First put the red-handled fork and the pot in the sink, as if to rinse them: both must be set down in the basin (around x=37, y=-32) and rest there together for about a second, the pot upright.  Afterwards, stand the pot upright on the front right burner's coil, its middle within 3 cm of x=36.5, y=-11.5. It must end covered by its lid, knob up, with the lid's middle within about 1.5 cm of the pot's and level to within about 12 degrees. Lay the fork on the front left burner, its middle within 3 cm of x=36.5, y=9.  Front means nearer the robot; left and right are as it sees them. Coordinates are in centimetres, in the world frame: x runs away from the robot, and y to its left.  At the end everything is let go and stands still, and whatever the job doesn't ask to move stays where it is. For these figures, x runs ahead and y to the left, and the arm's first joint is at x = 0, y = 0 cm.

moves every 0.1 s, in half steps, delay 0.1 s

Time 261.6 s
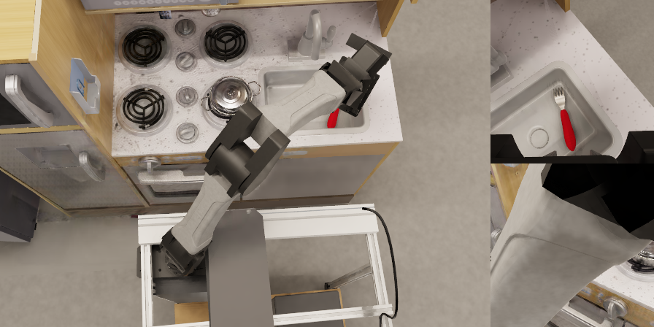C572 R555769376526587542586499449039

R493538500481462514500
R483526489485474512500
R484516487489484509500
R484512487493490507500
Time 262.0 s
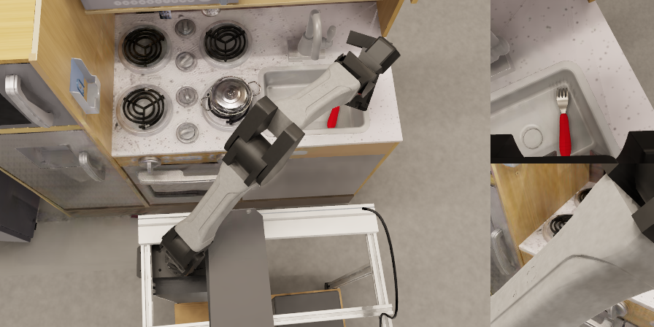C572 R558774377516590540593499464039

R488510489496494507500
R489510491496498507500
R489510491496498507500
R491510492497500505500
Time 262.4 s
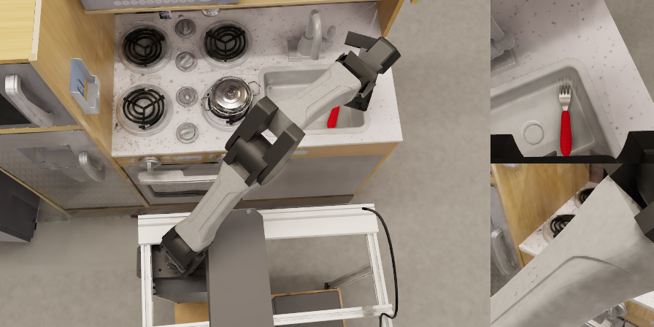C572 R557774377514591540595500468039

R490510493
R493508496
R493508496
R493508496
R495508497
R495506497
